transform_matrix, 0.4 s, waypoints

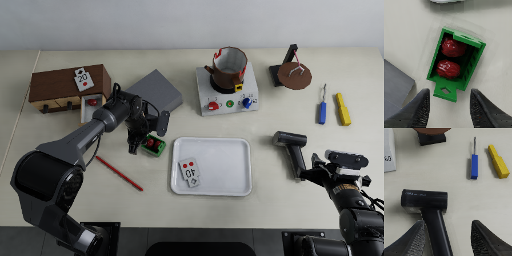R 225 -325 176, 78 -7 -62, -10 -100 0, 45. L 315 191 84, 3 -2 -100, -99 12 -3, 40. Camera 0 -1 855, 41 5 -91, 5 -100 -3
right matrix: 0.614 -0.098 0.784 0.225 -0.064 -0.995 -0.074 -0.325 0.787 -0.005 -0.617 0.176; gripper: 0.045
left matrix: -0.123 -0.992 0.028 0.315 -0.992 0.122 -0.016 0.191 0.013 -0.030 -0.999 0.084; gripper: 0.040

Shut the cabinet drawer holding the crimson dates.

right matrix: 0.613 -0.098 0.784 0.225 -0.066 -0.995 -0.073 -0.325 0.787 -0.007 -0.617 0.177; gripper: 0.046
left matrix: 0.472 -0.864 0.174 0.331 -0.873 -0.486 -0.044 0.251 0.122 -0.131 -0.984 0.108
